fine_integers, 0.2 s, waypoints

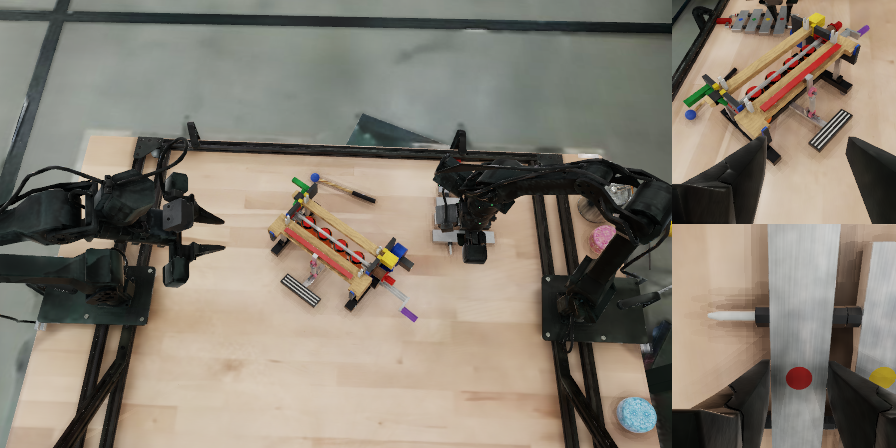R 164 -257 17, -1 1 -100, 100 1 -1, 28. L 47 229 244, 16 -79 -59, -99 -14 -8, 42. Camera -305 29 1070, 42 0 -91, 3 -100 2
16428,-25728,1703,-22074,-22215,-32,2779,4728,22865,24364,17765,-16130,9872,4194

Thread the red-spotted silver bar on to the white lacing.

16779,-25798,1691,-22142,-22196,-28,0,4731,22861,24379,17760,-16127,9856,4216
